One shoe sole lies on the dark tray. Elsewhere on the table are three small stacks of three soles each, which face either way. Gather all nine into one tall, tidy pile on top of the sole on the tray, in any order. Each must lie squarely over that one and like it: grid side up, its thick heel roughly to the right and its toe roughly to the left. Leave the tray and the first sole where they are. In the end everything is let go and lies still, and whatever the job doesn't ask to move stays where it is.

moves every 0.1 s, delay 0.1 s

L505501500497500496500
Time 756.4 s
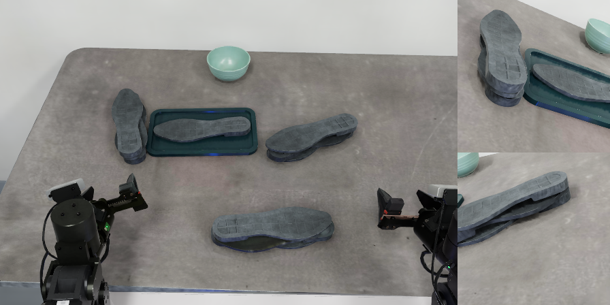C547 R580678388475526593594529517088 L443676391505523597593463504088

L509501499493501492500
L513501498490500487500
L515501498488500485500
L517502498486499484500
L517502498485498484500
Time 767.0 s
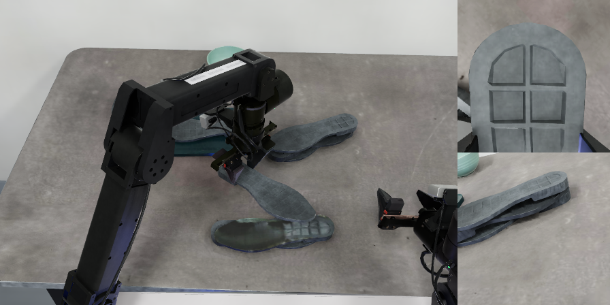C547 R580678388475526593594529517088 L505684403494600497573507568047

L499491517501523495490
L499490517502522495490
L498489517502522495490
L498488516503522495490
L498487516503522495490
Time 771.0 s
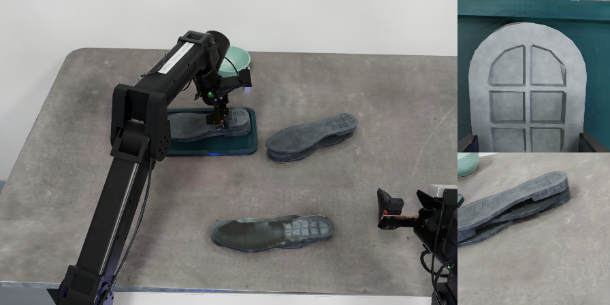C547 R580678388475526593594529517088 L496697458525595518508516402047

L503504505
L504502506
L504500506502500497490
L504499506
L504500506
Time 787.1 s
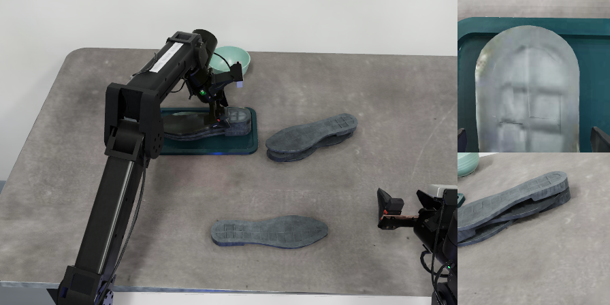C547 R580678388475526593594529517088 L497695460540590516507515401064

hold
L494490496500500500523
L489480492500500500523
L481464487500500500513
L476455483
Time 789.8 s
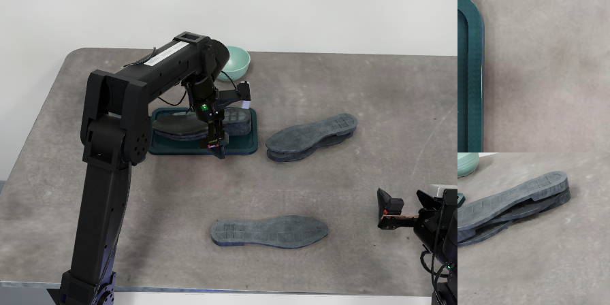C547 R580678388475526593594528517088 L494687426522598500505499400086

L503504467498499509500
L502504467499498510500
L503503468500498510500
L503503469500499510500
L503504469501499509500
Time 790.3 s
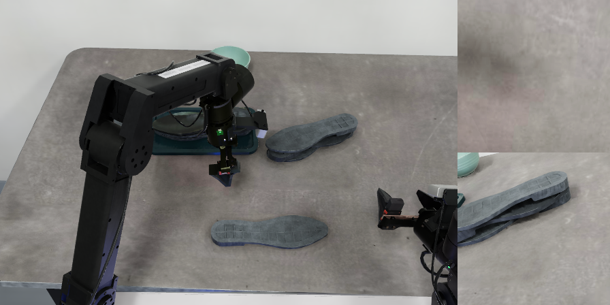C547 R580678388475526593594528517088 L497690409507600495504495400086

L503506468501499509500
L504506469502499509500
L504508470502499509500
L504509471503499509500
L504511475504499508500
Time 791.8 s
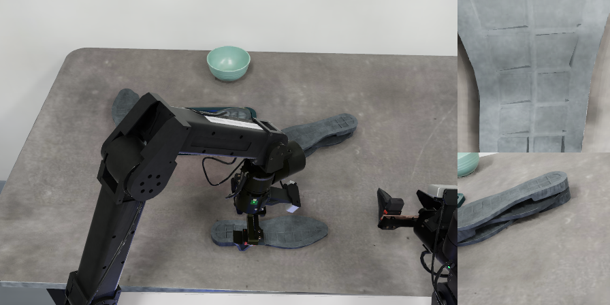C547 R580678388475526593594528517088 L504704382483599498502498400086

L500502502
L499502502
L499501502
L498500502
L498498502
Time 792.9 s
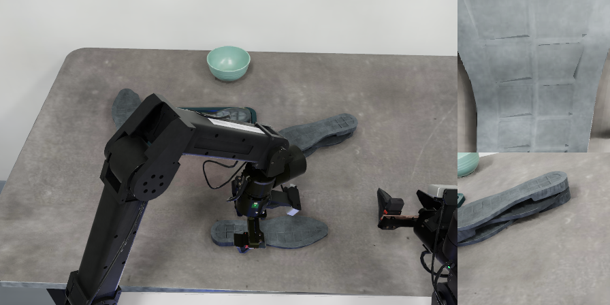C547 R580678388475526593594528517088 L504706382483598499503499400086

hold
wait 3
L500500500501500500460
L500500500501500500460
L501500501500500500460
L501500501500500500460
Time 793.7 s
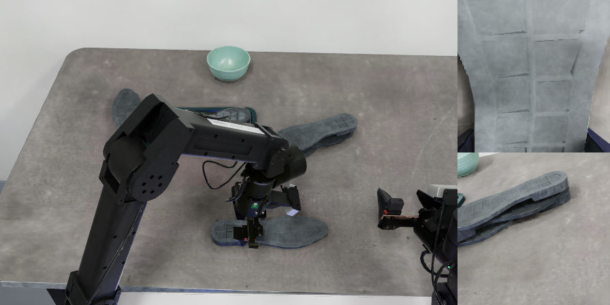C547 R580678388475526593594528517088 L504706382482598499503500400053

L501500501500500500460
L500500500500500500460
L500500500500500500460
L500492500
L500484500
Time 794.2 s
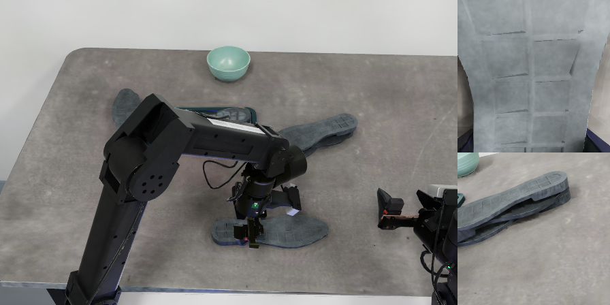C547 R580678388475526593594528517088 L504705382482598499503500400052

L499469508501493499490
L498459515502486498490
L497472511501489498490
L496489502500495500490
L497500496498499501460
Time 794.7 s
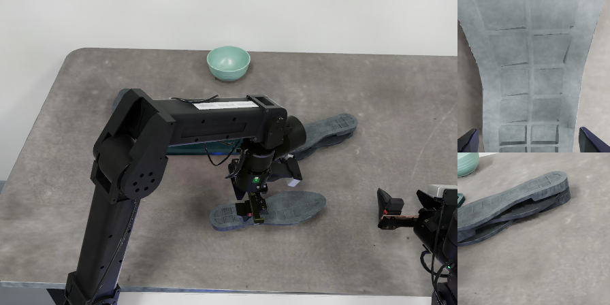C547 R580678388475526593594528517088 L504693387485599501514503401041

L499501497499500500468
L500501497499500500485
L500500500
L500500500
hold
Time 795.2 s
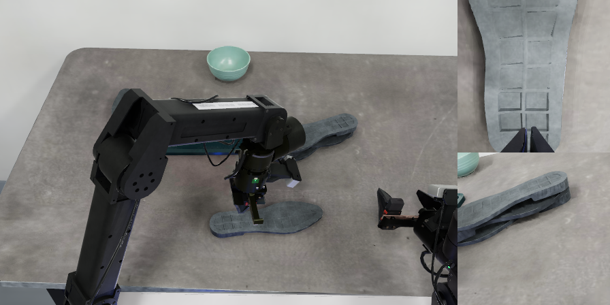C547 R580678388475526593594528517088 L503693386484599500514502401000

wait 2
L500501499500500500540
L500501499500500500540
L500500500500500500533
L500500501500500500514
hold
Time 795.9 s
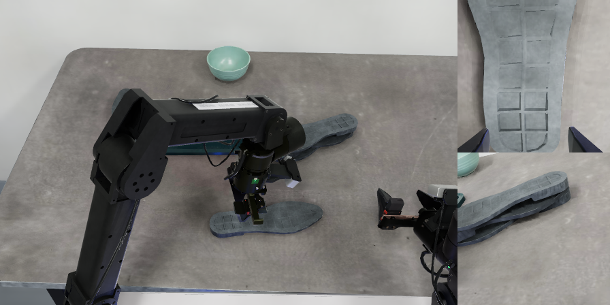C547 R580678388475526593594528517088 L503693386484599500514502401041

hold
hold
hold
L500506501500500501540
L500512502499500501540
L500518503499499501530
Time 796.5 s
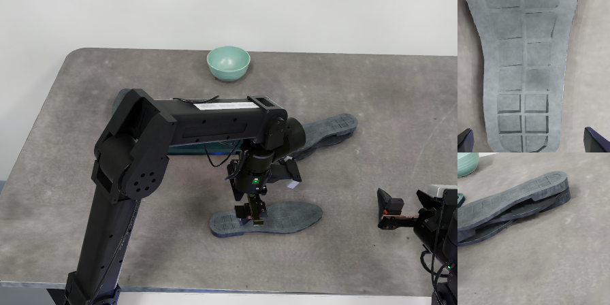C547 R580678388475526593594528517088 L504694386484599499514502401066

L499518502499499501512
L500515502
L500513501
L500511501
L500510501
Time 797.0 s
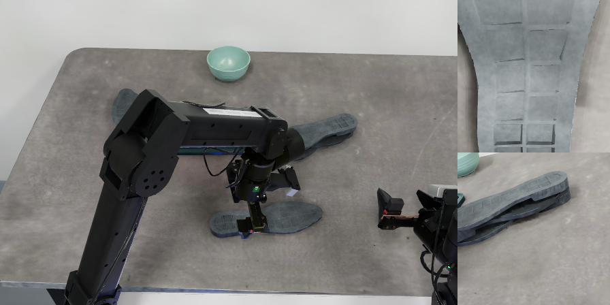C547 R580678388475526593594528517088 L503702387483598498515501401086

L500507501
L500507500
L500508500
L499506500
L499504500
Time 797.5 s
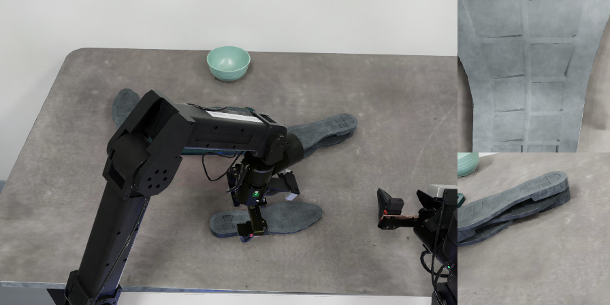C547 R580678388475526593594528517088 L504705387483599498515501401086

L499504500
L499503500
L499502500
hold
hold
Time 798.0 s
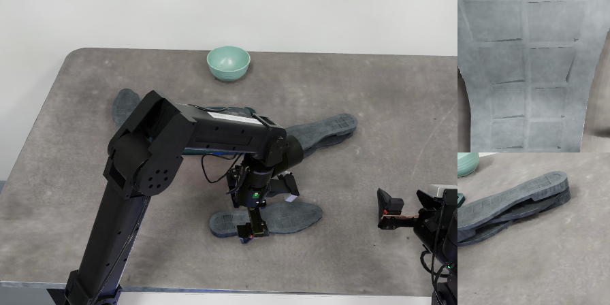C547 R580678388475526593594528517088 L504706387483599498516501401086

L499501500499500501460
L500501500499500501460
L500500500500500501460
L500500500500500500460
L499500500500500500460
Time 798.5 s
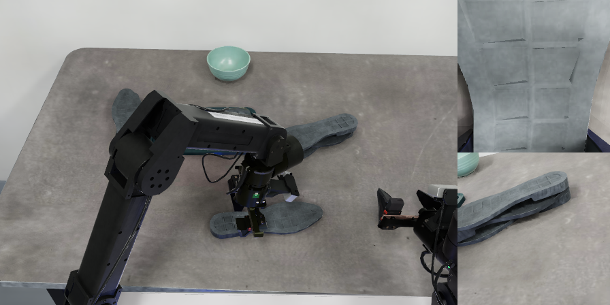C547 R580678388475526593594528517088 L503706387482598498516500401053

L500500500500500500460
L500500500500500500460
L500492500
L500484500
L499469508501494499490
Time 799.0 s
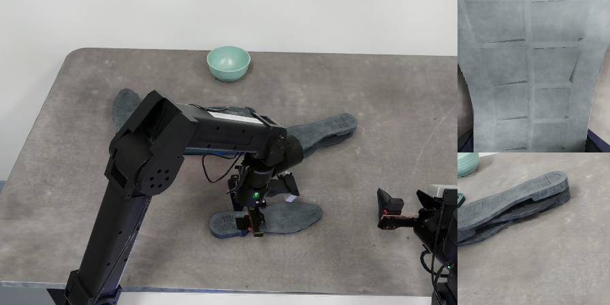C547 R580678388475526593594528517088 L503705387482598497516500401053

L498457516503487498490
L497469512502489498490
L497487503501494500490
L499498498
hold
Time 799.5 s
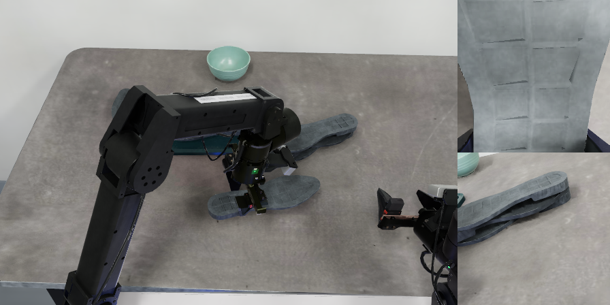C547 R580678388475526593594528517088 L503694391484599498526502404053

hold
hold
hold
hold
L500499504500495499490
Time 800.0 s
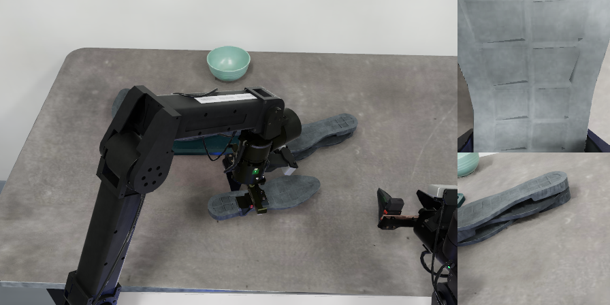C547 R580678388475526593594528517088 L503694391484599498527502404053

L499498508501490498490
L499498513502483497490
L498498516503479496490
L498498517503478496490
L499497517503478496490
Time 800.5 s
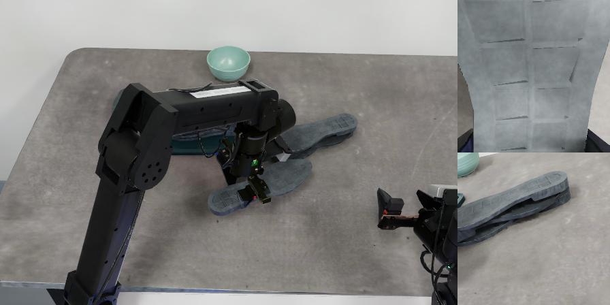C547 R580678388475526593594528517088 L502693396488599498547504412053

L499497517503477496490
L499497517503477496490
L499498518503477496490
L500498518503477496490
L499498518503477496490
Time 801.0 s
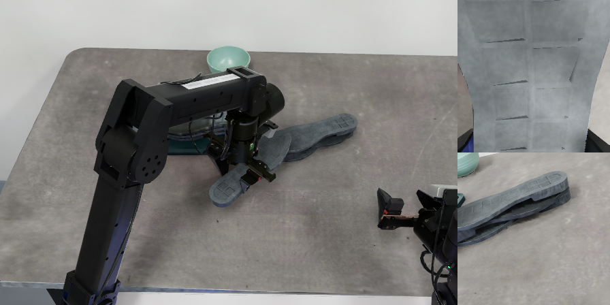C547 R580678388475526593594528517088 L501691403493600498575504434053

L499497518502477495490
L499497519502477495490
L499497520502477496490
L499497519503478496490
L498497518502477496490
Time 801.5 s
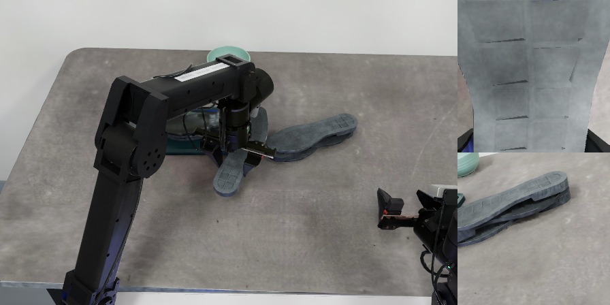C547 R580678388475526593594528517088 L500690411500600500593500464053

L498497519502477496490
L498497520502477496490
L498498519502477496490
L498498519502477495490
L498497520502477495490
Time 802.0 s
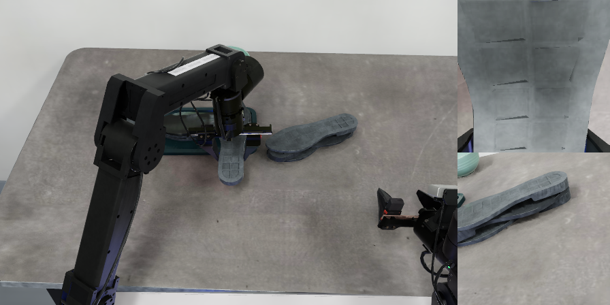C547 R580678388475526593594528517088 L500689418506600503600494499053

L498497521501477495490
L498497520501477495490
L497497520501477495490
L497497520501478496490
L497497521501478496490
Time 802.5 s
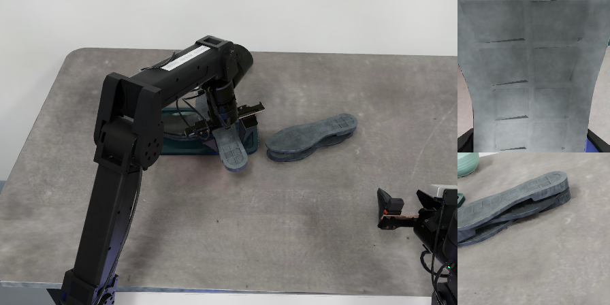C547 R580678388475526593594528517088 L499687427512599506593486534053

L497498520501477495490
L497497519500477495490
L497497520500477494490
L497498520500478495490
L496498520500477495490
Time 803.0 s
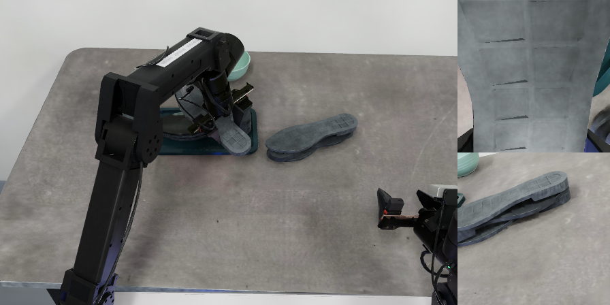C547 R580678388475526593594528517088 L498686435517598511574480564053

L496498520500477495490
L496497520500477494490
L496497521500478494490
L497498521500478494490
L497499521499478494490
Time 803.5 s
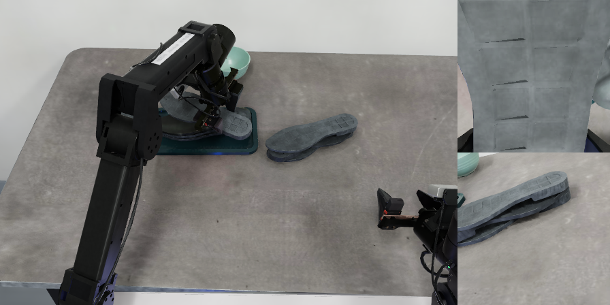C547 R580678388475526593594528517088 L497684443522596516545476586053

L497499521499478494490
L496500521499477494490
L496502520498477494490
L497503522498478494490
L497503515499486496490
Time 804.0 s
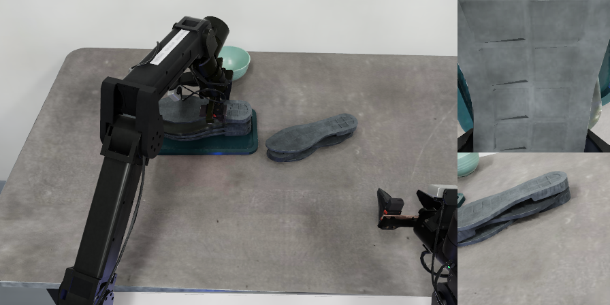C547 R580678388475526593594528517088 L497684453525594522511475596053

L497506511499490497490
L499507511500492498490
L500508512500492498490
L498506509501494499490
L498505508501497500490
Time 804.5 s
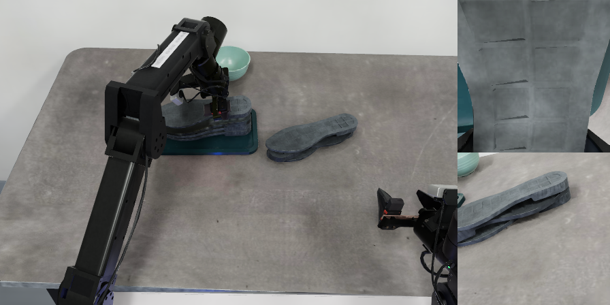C547 R580678388475526593594528517088 L497686457526594523495477597053

L499506507
L499507507
L499507505
L499506505
L499505505
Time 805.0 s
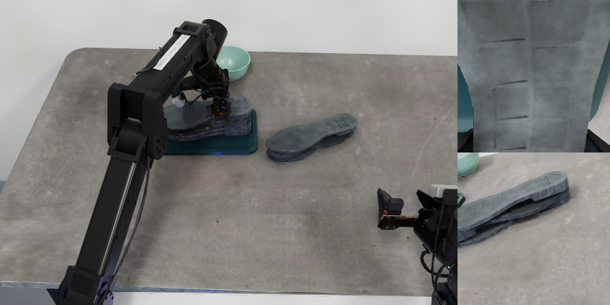C547 R580678388475526593594528517088 L497689459526594524493477597053

L499504504
L498503504
L498502504
L498501503
L498501503
L498501503
L498501503
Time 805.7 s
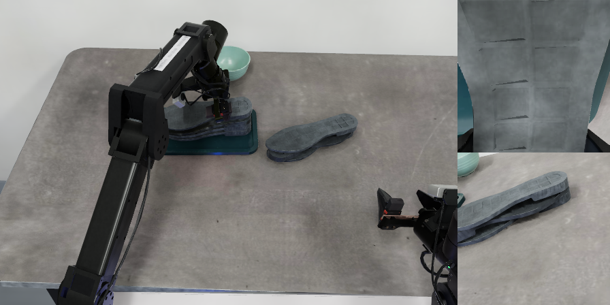C547 R580678388475526593594528517088 L497690460527593524493477597053

L498501502
hold
hold
hold
hold
L500500500500500500514
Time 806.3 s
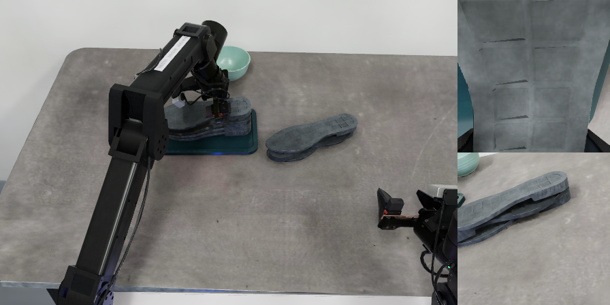C547 R580678388475526593594528517088 L497690460526593524493477597053

L500500500500499500513
L500500500500499500510
hold
hold
hold
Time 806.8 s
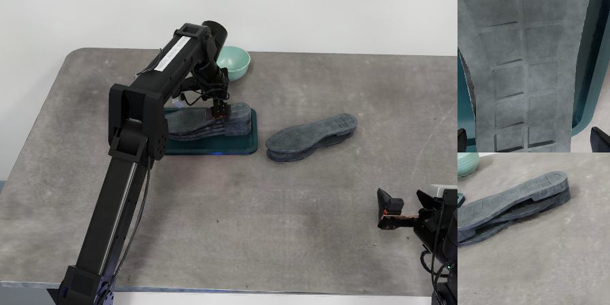C547 R580678388475526593594528517088 L497690460526593525493476597064

L496489494500500499524
L492478490500500500524
L488461486501500499514
L485453480
L489470485
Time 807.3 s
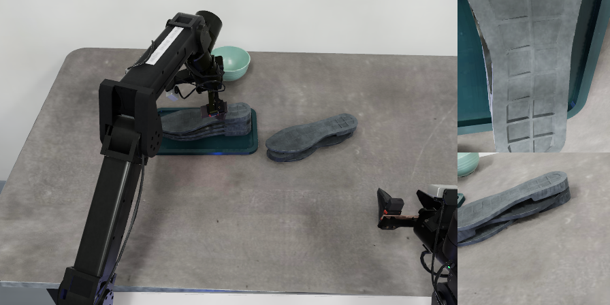C547 R580678388475526593594528517088 L493680457526593526491475597086

L496490493
L500504497
L501504498
L502503499
L502503499
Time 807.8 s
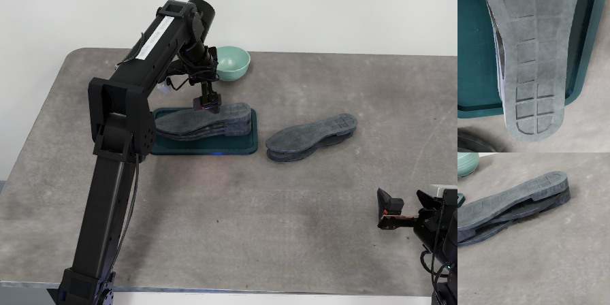C547 R580678388475526593594528517088 L491674454526593526491475597086

L501502500
hold
hold
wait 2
L493502499500505503500
L487504497501509505500
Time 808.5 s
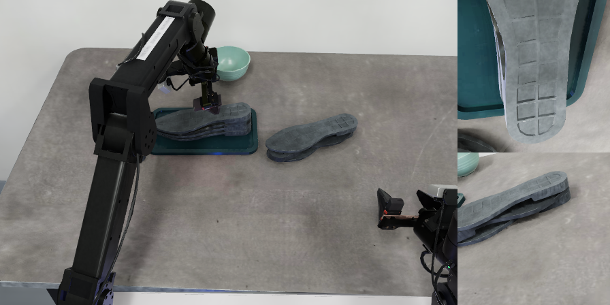C547 R580678388475526593594528517088 L491674454526593525493476597086

L479506496501514508500
L474504497503517509500
L472502496503519510500
L473501497503520510500
L473502496502521510500
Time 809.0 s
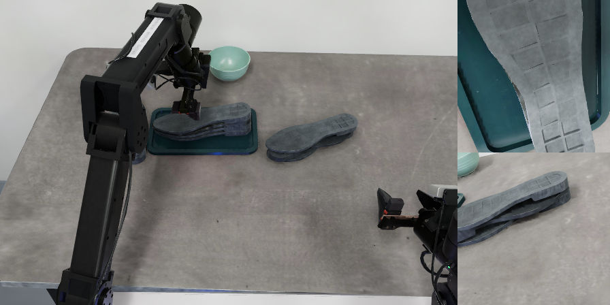C547 R580678388475526593594528517088 L482678452521596521519475595086

L472502495501521510500
L472501495501521510500
L472500495501521510500
L472500495500521509500
L472500495500521508500
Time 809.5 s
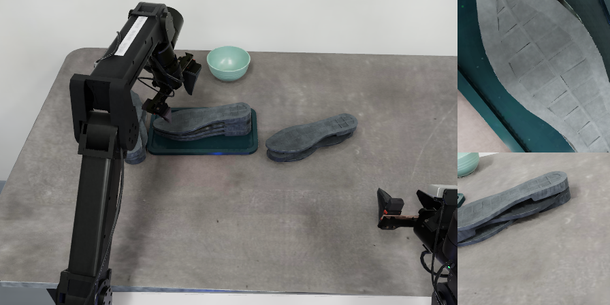C547 R580678388475526593594528517088 L471679450514598516548479585086

L472500495500521508500
L473501495499522508500
L473501495499522507500
L473503495498522507500
L472506495497522506500
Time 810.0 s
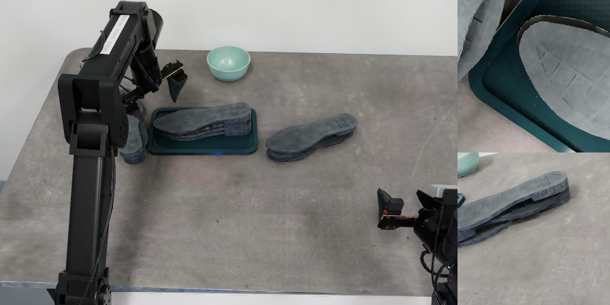C547 R580678388475526593594528517088 L457680447508599510577488562086

L473508495497522506500
L473512496497522505500
L474515496497522505500
L478520497497519504500
L482522499498515503500
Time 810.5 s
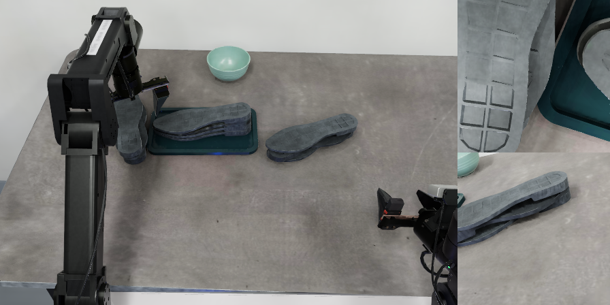C547 R580678388475526593594528517088 L445686444503600502594497534086

L488519501499511502500
L492516502500507501500
L496514502501504501500
L497513502
L497508503501502500500
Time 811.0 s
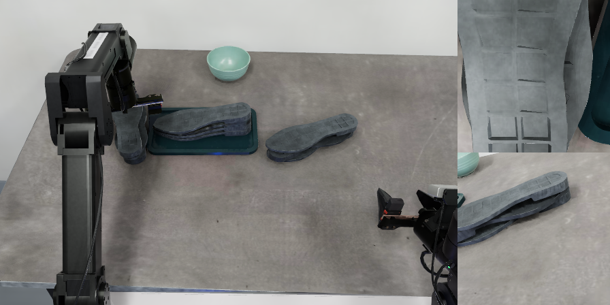C547 R580678388475526593594528517088 L440695443501600499598500521086

L497505504
L498507502
L500508502
L500506502
L500504503
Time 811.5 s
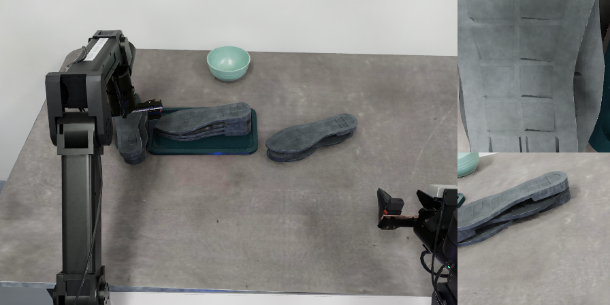C547 R580678388475526593594528517088 L439698444501600499598500519086

L500505502
L500503501
hold
hold
hold
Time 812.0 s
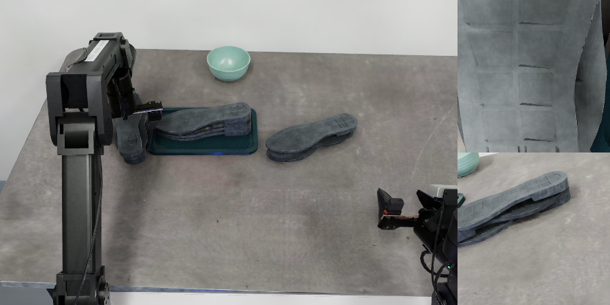C547 R580678388475526593594528517088 L439699444501600499598500519086

L498499502
L496498503501499501500
L497499503501499501460
L499500501500499500460
L499500501500499500460
L500499501500499500460
L499500500500500500460
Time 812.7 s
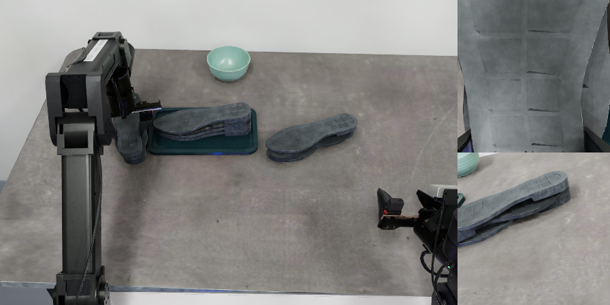C547 R580678388475526593594528517088 L438699444500600500598500520053

L500500501501500500460
L500500501501499500460
L500491500
L500483500
L508468502502493500490
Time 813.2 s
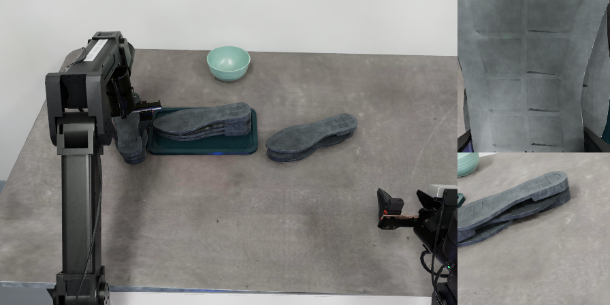C547 R580678388475526593594528517088 L438698445500600500598500520053

L515458503503487499490
L513471501502490499490
L507489497500495500490
L501499497
hold
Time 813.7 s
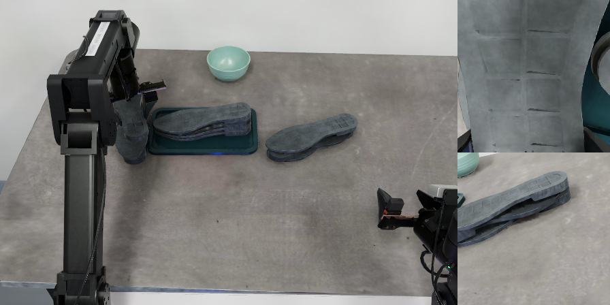C547 R580678388475526593594528517088 L443687446501600503595498531053

hold
hold
hold
hold
L507498501501495500490
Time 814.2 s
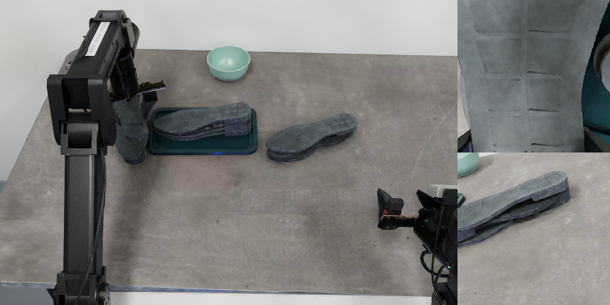C547 R580678388475526593594528517088 L442687446500600503595499531052

L514498503502491499490
L522496505504485498490
L528495507506482497490
L529494507506480497490
L528494507506479496490
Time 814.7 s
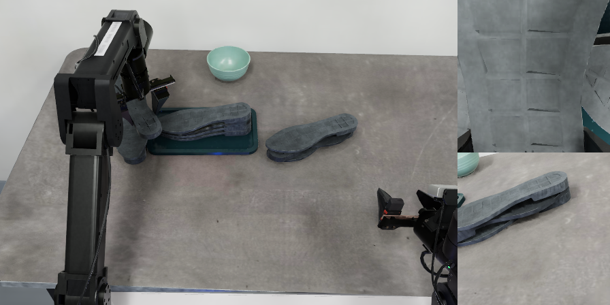C547 R580678388475526593594528517088 L450686447500600507587496549052

L527495506505478496490
L527494507505478495490
L528494507505479495490
L528494508505479495490
L528495507505479494490
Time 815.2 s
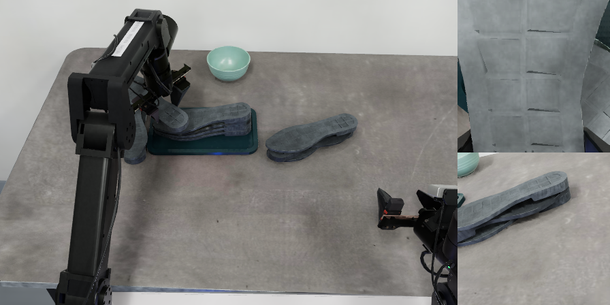C547 R580678388475526593594528517088 L464684450503599515567487573052

L527496507504479494490
L526497507504479494490
L526497507504479494490
L526499508503479493490
L526499508503480493490
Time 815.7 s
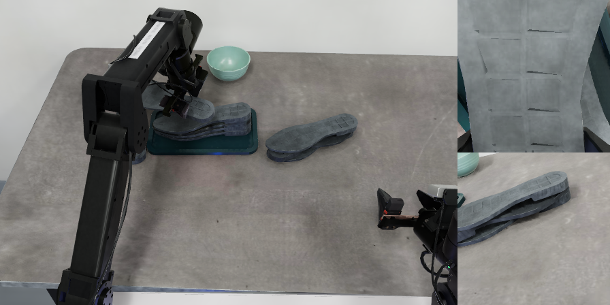C547 R580678388475526593594528517088 L477681453507597522539477589052

L526500508503480492490
L527500508503480492490
L526501509502481492490
L523503508502483493490
L516504506501487495490
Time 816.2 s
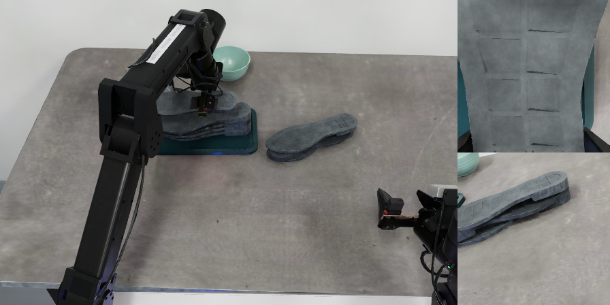C547 R580678388475526593594528517088 L490681456511595529508470595052

L512506507501490496490
L509507507501492497490
L508507506500494498490
L507506505500495498490
L504507503
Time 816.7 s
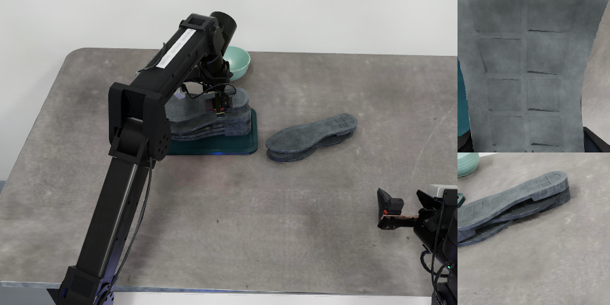C547 R580678388475526593594528517088 L495683459513594532492469595052

L502508503
L502509504
L501508504
L501507503
L501505502
